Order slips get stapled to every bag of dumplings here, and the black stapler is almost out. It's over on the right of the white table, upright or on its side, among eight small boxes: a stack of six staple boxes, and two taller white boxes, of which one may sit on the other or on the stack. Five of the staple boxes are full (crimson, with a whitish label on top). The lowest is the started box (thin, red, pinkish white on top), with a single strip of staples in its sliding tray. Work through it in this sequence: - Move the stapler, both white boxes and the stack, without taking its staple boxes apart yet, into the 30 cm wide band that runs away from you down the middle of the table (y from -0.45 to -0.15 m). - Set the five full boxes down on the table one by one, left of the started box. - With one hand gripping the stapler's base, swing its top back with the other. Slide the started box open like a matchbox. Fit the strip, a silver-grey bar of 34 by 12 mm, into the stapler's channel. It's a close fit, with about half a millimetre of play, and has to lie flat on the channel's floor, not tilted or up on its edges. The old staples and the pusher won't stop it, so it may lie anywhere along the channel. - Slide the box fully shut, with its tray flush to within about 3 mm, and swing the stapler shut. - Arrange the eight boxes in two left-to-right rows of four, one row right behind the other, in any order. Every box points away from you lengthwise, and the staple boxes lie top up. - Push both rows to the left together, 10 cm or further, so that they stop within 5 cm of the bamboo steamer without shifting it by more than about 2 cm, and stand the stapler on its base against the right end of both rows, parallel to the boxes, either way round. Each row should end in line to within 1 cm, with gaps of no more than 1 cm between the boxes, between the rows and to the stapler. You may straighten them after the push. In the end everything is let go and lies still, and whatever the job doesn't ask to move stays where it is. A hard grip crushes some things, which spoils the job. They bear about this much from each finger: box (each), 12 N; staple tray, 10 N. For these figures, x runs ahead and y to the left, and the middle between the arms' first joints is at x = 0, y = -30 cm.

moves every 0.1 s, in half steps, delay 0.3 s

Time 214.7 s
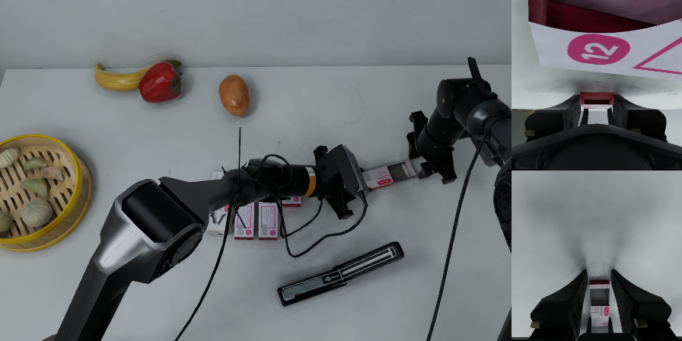C564 R573706348499600499527499404037 L545705339581554522473500596036

R464502483495498515495
R464498485495498513495
R468498485496498511495
R474498485496498509495
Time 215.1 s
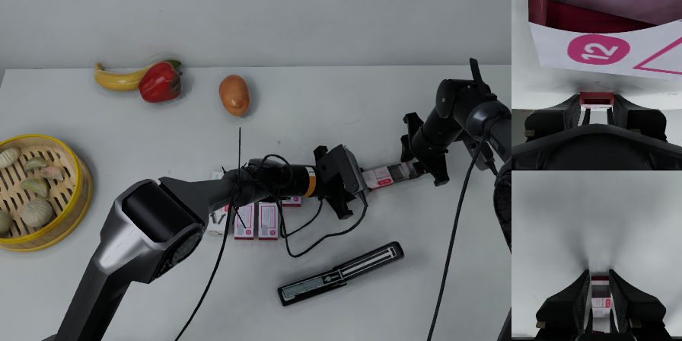C564 R568707348491600498526500403030 L545705339581554522473500596036

R483500487497498507495
R485498487497498507495
R485498487497496507500
R482498485497496507500
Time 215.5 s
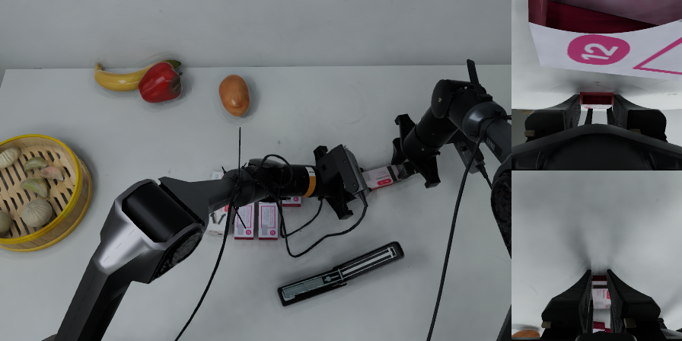C564 R564707347485599496526500403023 L545705339581554522473500596036

R481498486495498507500
R485498487497498505500
R491498488
R496498491
